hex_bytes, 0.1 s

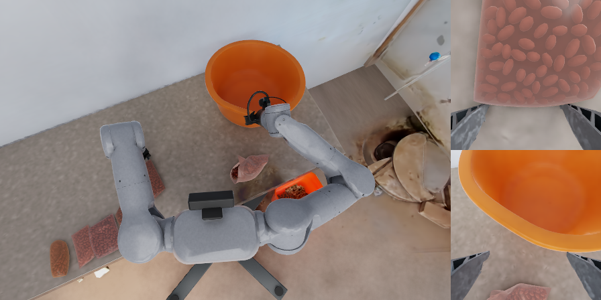R 124 912 491, -13 85 51, 97 2 22, 82. L -443 1192 377, -1 100 1, -73 0 -69, 79. Camera 1209, -1 94 35, 100 1 0

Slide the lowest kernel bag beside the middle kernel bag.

8008008008008008000158B081E8008008057F60A1
